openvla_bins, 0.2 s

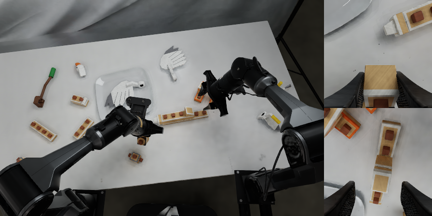R 155 -25 780, -35 37 86, 29 92 -28, 51. L -64 74 771, 17 19 97, 97 14 -19, 31. Camera 840, -6 -40 -92

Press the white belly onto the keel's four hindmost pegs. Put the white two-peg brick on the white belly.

128 128 128 128 128 128 133 133 124 127 120 129 99 0
